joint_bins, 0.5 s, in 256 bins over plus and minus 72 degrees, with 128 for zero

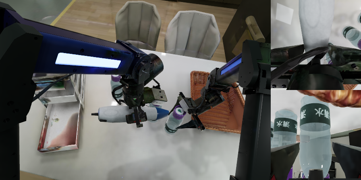R joints -12 147 84 -66 -47 -138, 303 -176 91, -31 79 -53, -93 -36 0, 61. L joints -46 116 80 -50 1 36, 273 -12 193, 1 -5 -100, 98 18 0, 54. Camera -2 -8 693, 60 -1 -80, 2 -100 3

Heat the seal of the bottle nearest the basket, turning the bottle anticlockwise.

126 126 122 138 124 136 238 128 128 128 128 128 128 42
